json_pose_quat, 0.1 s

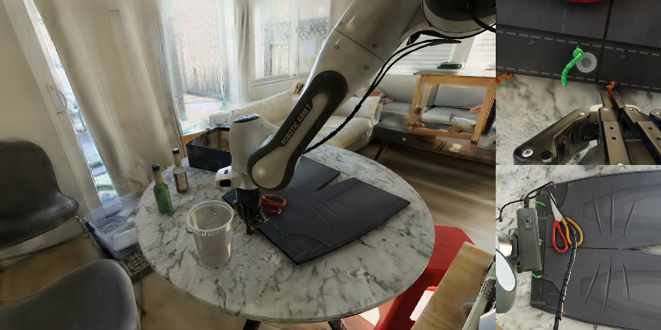R 557 183 13, 0 -1 -100, -99 -10 0, 6. Camera 112 516 515, 72 -53 -45, -61 -79 -3
{"arm": {"position": [0.557, 0.183, 0.013], "rotation": [0.002, 0.743, -0.670, 0.002], "gripper": 0.006}}

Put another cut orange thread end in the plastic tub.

{"arm": {"position": [0.556, 0.181, 0.015], "rotation": [0.002, 0.742, -0.670, 0.002], "gripper": 0.000}}
